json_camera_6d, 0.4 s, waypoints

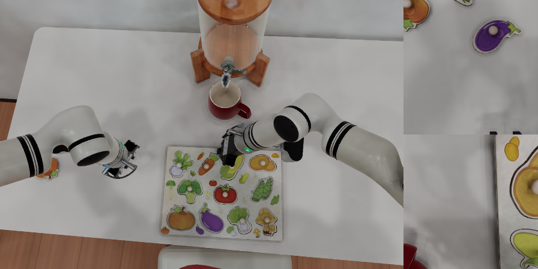R 51 45 840, -35 21 91, -14 95 -28, 0. L -189 66 817, -2 18 98, 55 -82 16, 22. Camera 836, -5 -28 -96
{"right": {"position": [0.051, 0.045, 0.840], "rotation": [0.928, 0.220, 0.300, -0.137, 0.952, -0.275], "gripper": 0.000}, "left": {"position": [-0.189, 0.066, 0.817], "rotation": [-0.835, -0.545, 0.080, 0.550, -0.819, 0.165], "gripper": 0.022}}

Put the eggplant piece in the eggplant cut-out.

{"right": {"position": [0.051, 0.045, 0.840], "rotation": [0.928, 0.220, 0.300, -0.137, 0.952, -0.275], "gripper": 0.000}, "left": {"position": [-0.285, 0.029, 0.835], "rotation": [-0.609, -0.792, 0.053, 0.790, -0.599, 0.133], "gripper": 0.022}}
